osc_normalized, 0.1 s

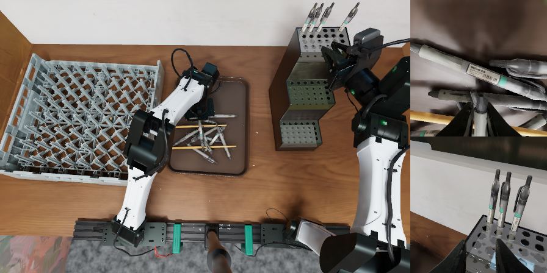R 426 -266 404, 90 42 -14, 43 -90 6, 22. L 398 53 44, -4 0 -100, 13 -99 -1, 10. Camera 24 19 906, 34 1 -94, 2 -100 -1

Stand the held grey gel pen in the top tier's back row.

[-0.052, 0.080, -0.061, -0.114, -0.063, 0.004, 0.53, 0.007, -0.003, 0.069, -0.015, -0.032, 0.000, 1.00]
